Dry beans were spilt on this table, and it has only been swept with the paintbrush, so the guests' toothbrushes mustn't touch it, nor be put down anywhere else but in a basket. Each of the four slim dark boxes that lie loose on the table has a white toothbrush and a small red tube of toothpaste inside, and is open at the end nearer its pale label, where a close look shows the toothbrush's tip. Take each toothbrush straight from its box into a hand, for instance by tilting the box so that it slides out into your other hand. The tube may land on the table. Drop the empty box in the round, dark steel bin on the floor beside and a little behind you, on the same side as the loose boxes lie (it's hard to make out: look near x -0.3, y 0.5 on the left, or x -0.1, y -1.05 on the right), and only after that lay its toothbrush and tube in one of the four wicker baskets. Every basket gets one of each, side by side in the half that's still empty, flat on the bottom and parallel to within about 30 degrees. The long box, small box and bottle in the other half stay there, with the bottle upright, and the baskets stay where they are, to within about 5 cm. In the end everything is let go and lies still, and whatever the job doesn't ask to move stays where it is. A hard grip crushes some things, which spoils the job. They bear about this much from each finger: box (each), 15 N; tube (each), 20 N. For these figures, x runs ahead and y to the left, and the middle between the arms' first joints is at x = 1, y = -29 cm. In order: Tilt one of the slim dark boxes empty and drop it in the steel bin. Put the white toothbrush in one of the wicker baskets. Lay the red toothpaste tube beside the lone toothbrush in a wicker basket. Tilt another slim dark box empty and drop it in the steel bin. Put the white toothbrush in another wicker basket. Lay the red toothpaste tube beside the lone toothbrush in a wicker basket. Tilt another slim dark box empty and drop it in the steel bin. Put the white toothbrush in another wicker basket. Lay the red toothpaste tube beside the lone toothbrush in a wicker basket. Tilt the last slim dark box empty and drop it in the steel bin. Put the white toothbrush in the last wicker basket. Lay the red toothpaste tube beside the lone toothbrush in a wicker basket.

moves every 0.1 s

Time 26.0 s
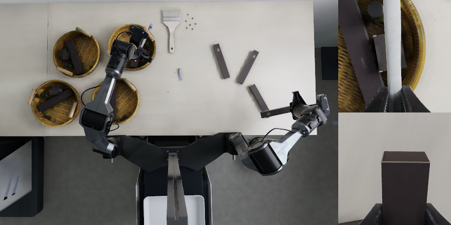C588 R640749263523596517524511404027 L464743328511596527589503454009

R531497467498504493500 L475488512502489499491
R532496467498504493500 L475488512502489499491
R533495468498504493500 L475488511502490499491
R535493470497504493500 L475488511502490499491
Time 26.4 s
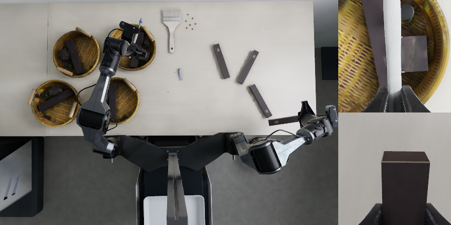C588 R650748252530595514519508402027 L457741331509595529593502463009

R537492472497504493500 L474488510502490499491
R538491473497504494500 L473488510502490499491
R536492474497503495500 L475488508502490499491
R532492477497502495500 L478489507502491499491
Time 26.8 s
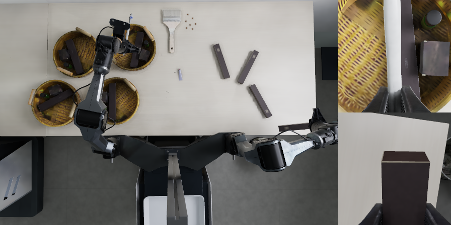C588 R660746244535593510514506401027 L450739334507595532596502473009

R526493481498502496500 L482490506502493499491
R518495488498501497500 L487491504501495499491
R515496490498501497500 L492492503501497500491
R514497490498500497500 L496493502
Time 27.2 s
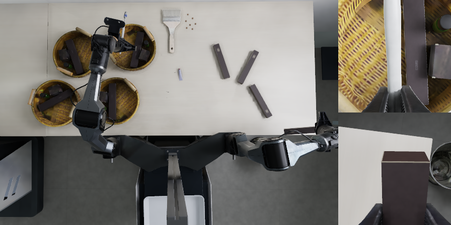C588 R665745240537593508512504401027 L446738335506594533597502477009

R514496489498500497500 L497494501
R513496490498500498500 L498495501
R512496491 L498495501
R511497492499501498500 L498496501
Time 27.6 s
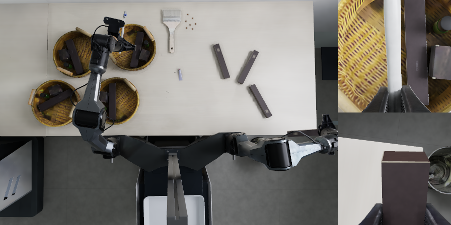C588 R669745237539592507511503401027 L446737335506594533597502477009

R510497492 L498498500
R509498493
R508497495
R505498497
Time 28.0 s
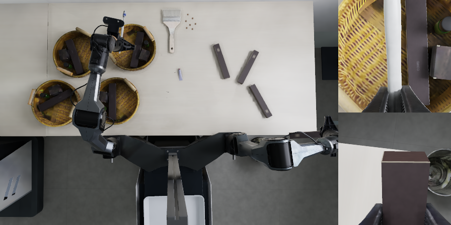C588 R671744235539592506510502401027 L446737335506594533598502478009

R504498498
R503499499
R503499499
R503499499
R503499499
